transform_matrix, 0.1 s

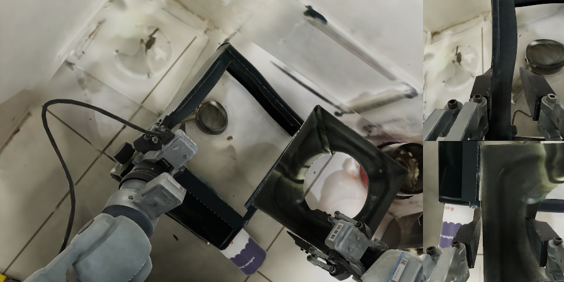R 253 -183 196, 24 53 -82, 91 -42 0, 45. L 397 55 144, 72 -17 -67, -48 -81 -32, 28. Camera 289 53 869, 11 -9 -99, 17 -98 11
right matrix: 0.342 0.909 0.238 0.253 0.742 -0.416 0.525 -0.183 0.577 -0.003 -0.817 0.196; gripper: 0.045
left matrix: 0.490 -0.484 0.725 0.397 -0.558 -0.813 -0.166 0.055 0.670 -0.323 -0.669 0.144; gripper: 0.028

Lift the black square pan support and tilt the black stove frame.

right matrix: 0.342 0.909 0.238 0.253 0.742 -0.416 0.525 -0.183 0.576 -0.003 -0.817 0.196; gripper: 0.000
left matrix: 0.517 -0.487 0.704 0.414 -0.513 -0.834 -0.201 0.085 0.685 -0.258 -0.681 0.129; gripper: 0.000
